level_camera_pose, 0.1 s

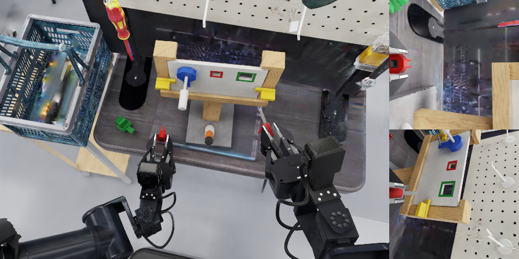R 142 568 189, -25 41 88, 96 1 27, 14. L -85 791 245, 8 25 97, 100 1 -9, 26. Camera 857, 0 94 33, 100 0 0
R536642297475541588596501527014 L479698311508525597600501491026

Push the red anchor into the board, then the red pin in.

R536642297475541588596501527000 L483687305509522597600501490015
